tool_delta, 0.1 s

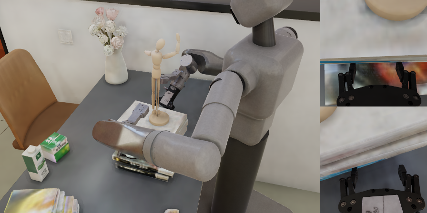R -8 803 1016, -53 63 -57, -74 0 68, 70. L -67 798 822, 30 74 60, 90 0 -44, 70. Camera 892, 0 60 80, 100 0 0

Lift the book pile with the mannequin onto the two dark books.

R533478511507506496500 L514509496499505503500
